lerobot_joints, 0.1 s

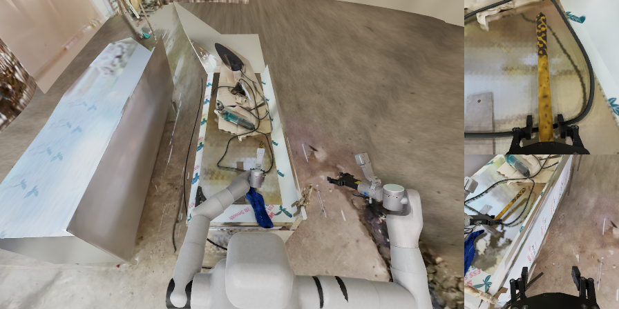R joints -16 79 43 -99 63 61 36, 460 -439 248, 74 32 -60, 37 -93 -4, 70. L joints -76 -5 80 -47 -106 30 48, 651 -99 23, 69 -16 -70, -19 -98 3, 41. Camera -52 77 1051, 63 -1 -78, -1 -100 1
{"right_j1.pos": -16.5, "right_j2.pos": 79.3, "right_j3.pos": 43.2, "right_j4.pos": -98.9, "right_j5.pos": 62.8, "right_j6.pos": 61.0, "right_j7.pos": 36.4, "right_grip.pos": 100, "left_j1.pos": -75.8, "left_j2.pos": -4.9, "left_j3.pos": 79.9, "left_j4.pos": -47.0, "left_j5.pos": -105.6, "left_j6.pos": 30.1, "left_j7.pos": 48.3, "left_grip.pos": 59}

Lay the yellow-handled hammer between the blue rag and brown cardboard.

{"right_j1.pos": -16.5, "right_j2.pos": 79.3, "right_j3.pos": 43.2, "right_j4.pos": -98.9, "right_j5.pos": 62.8, "right_j6.pos": 61.0, "right_j7.pos": 36.4, "right_grip.pos": 100, "left_j1.pos": -77.3, "left_j2.pos": -3.2, "left_j3.pos": 78.0, "left_j4.pos": -51.2, "left_j5.pos": -108.3, "left_j6.pos": 31.8, "left_j7.pos": 52.3, "left_grip.pos": 69}
